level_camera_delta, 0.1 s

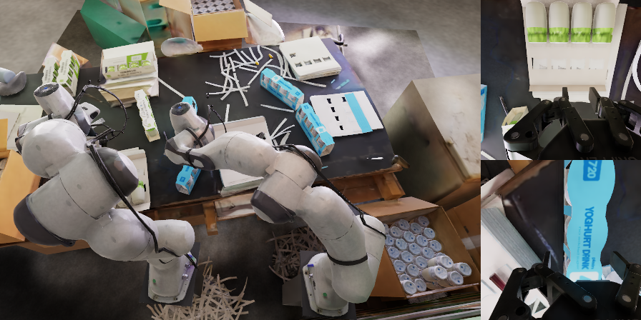R -188 1051 605, 2 100 -1, -95 2 33, 88. L -551 923 562, 0 100 0, -97 0 -24, 36. Camera 1151, 2 87 50, 100 -2 0

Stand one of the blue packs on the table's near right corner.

R495527503501499502501 L500500500500500500499
